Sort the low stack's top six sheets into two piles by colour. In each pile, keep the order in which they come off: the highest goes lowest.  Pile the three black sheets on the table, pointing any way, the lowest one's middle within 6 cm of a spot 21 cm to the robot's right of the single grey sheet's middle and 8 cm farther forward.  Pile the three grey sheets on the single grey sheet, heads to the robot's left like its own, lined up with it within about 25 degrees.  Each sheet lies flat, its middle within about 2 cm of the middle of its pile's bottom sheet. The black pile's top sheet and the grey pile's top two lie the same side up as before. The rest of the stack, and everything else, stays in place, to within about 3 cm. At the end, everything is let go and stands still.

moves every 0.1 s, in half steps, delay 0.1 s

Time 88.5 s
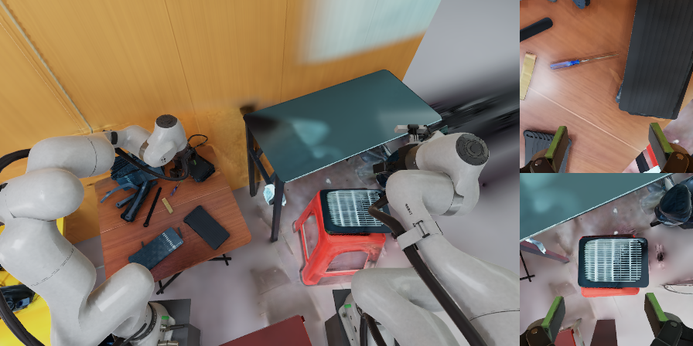C555 R598688385496589546600502505091e589643235 L415757434497600508551494586091e371636333

L491524572497522506500e500550557
L488526565497516508500e507546552
L485524562497512508500
L486520552499510508500
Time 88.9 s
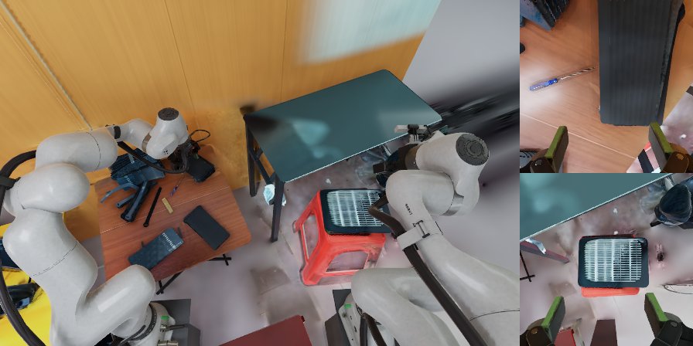C555 R598688385496589546600502505091e589643235 L415759443498600508559494580091e370642340

L486518546499506508500
L481520537499504508500
L480518533499502508500
L479518529498502510500
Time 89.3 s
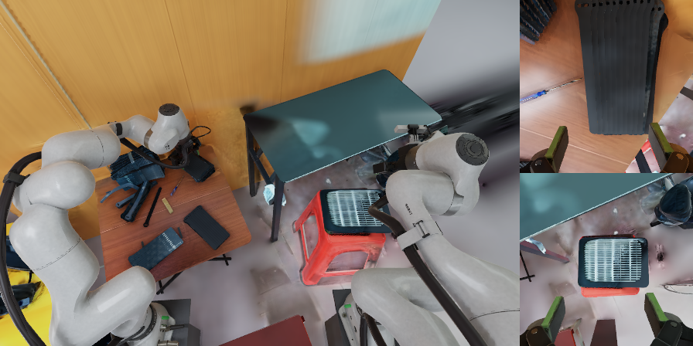C555 R598688385496589546600502505091e589643235 L414759449499600509561494579091e370645343

L479518527498502510500
L481518525498502510500
L482518523498500510500
L482518519498500510500
